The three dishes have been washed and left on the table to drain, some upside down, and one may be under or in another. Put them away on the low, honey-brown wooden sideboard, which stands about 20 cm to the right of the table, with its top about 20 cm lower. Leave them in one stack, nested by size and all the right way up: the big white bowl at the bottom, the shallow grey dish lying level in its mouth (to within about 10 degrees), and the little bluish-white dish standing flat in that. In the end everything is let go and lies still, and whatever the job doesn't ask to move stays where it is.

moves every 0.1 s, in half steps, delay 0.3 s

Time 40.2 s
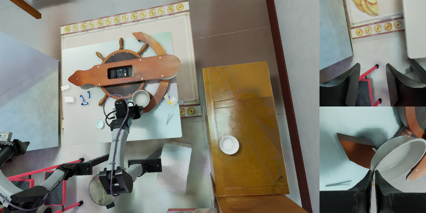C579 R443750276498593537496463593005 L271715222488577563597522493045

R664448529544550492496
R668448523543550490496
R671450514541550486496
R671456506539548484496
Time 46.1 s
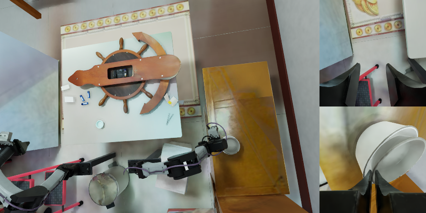C579 R563805210550586512584448519005 L271715222488577563597522493045

R500508508
R498508506
R498508506
R498508506
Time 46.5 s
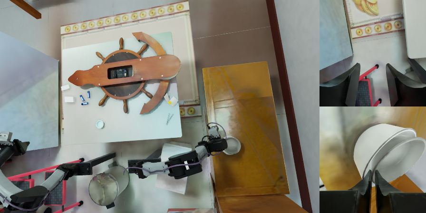C579 R564806210552584512582446519005 L271715222488577563597522493045

R498508506
R496506506
R496506504
R494506504
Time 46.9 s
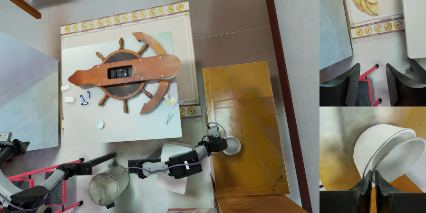C579 R565806210553584512582446519005 L271715222488577563597522493045

R494506504
R494506502
R494506502
R494506502
R494506502
R494504502
R496504500
R494504500
R494504502
R496504500
R496504500
R496504500
R496504500
R496504500
R496504500
R496504500500500504514
R496504500500500504507
R496504500500500502505
hold
R500498496
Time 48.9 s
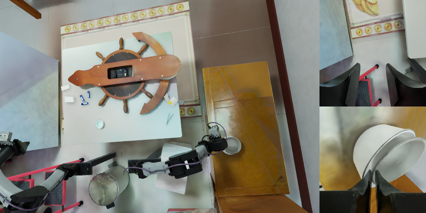C579 R565806211553584512582445519010 L271715222488577563597522493045

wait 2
R500492496
R500486498
R500476496
R500466496
R492458494
R485452491
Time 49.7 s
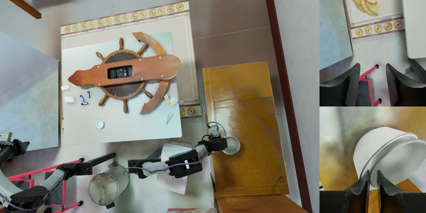C579 R565806211553584512582446519012 L271715222488577563597522493045

R483446489
R489438491502500492500
R502440494501500490500
R516440497503500488500
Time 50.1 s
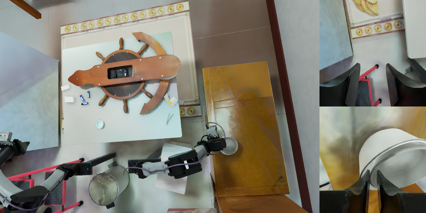C579 R560807210549586511584450520012 L271715222488577563597522493045

R528442500503500486500
R528442500503502486500
R528442500503502486500
R528442500503502486500
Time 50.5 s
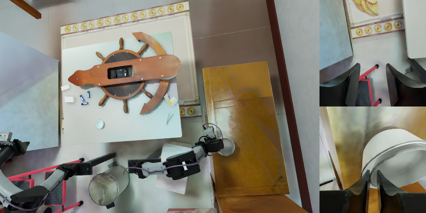C579 R556807209546588511586452520012 L271715222488577563597522493045

R528446500503502486500
R524460501501500488500
R514480499500500492500
R510492497
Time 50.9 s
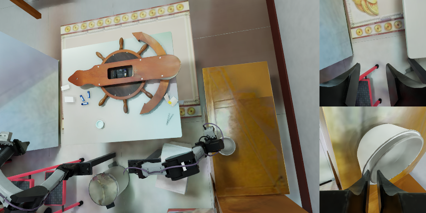C579 R557803209548587512585451520012 L271715222488577563597522493045

R508494498
R510492497
R510494499
R510494499
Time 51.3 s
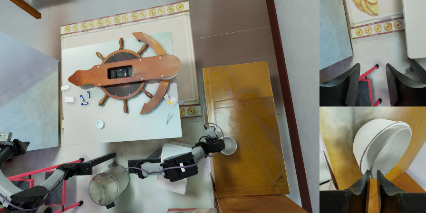C579 R558800210550586512584449519012 L271715222488577563597522493045

R508494500
R508494500
R506496500
R504498498
hold
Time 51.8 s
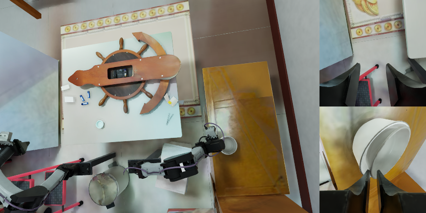C579 R559800210551585513583448519012 L271715222488577563597522493045

hold
hold
hold
R502502498
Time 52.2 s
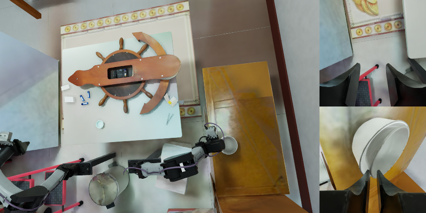C579 R559800210551585513583447519012 L271715222488577563597522493045

R504502500
R506506500
R510508501
R510508501
R510508501
R508508502
R506510500
R504512500
R498516498
R494518498
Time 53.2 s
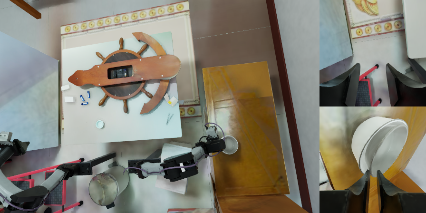C579 R561799210552584513582446519012 L271715222488577563597522493045

R490518497
R492512496
R494506498
R496504498
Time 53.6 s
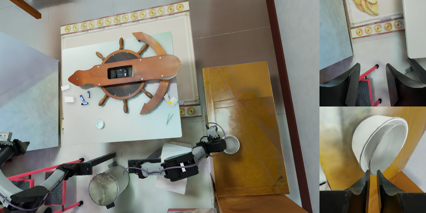C579 R562799210553584513582446519012 L271715222488577563597522493045

R496504498
R496504498
R496504498
R496504500
R496502500
R496502500
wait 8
R506482504502500496540
R516464507504500492540
R533428512507500484540
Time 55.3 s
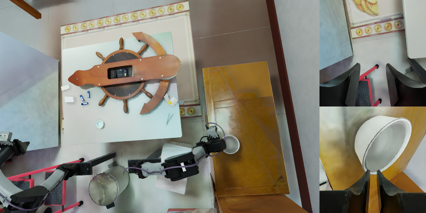C579 R561800210552584513582446519012 L271715222488577563597522493045

R547392517509500477534
R542344528517504473526
R532308538522506469510
R509296548528508472500
